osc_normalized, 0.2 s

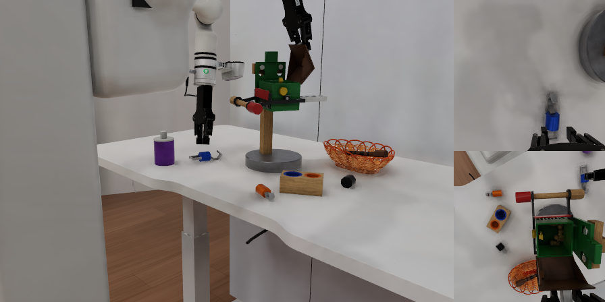R 447 -44 293, 29 -12 -95, 43 90 2, 26. L 340 178 58, -18 -12 -98, -30 -94 17, 34. Camera -362 -607 282, 69 68 -24, 70 -71 0

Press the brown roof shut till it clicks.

[-0.092, 0.043, 0.005, -0.015, -0.015, -0.009, 0.22, 0.000, 0.000, 0.000, 0.000, 0.000, 0.000, -0.04]
